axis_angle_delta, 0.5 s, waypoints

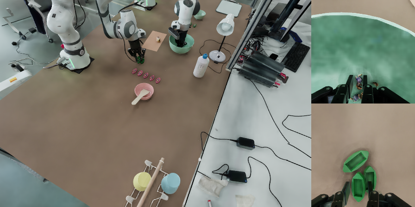R 348 -284 20, 23 1 -97, 95 21 23, 36. L 558 3 21, 0 -1 -100, -85 53 0, 21. Camera 861 -1142 883, -21 53 -82, 89 45 6

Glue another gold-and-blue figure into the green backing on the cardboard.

right position: -0.1 -0.1 0.2; rotation: 0.51 -0.86 0.06 0.2; gripper: 0.0
left position: -0.1 0.2 0.1; rotation: 0.71 0.68 0.17 0.3; gripper: 1.9
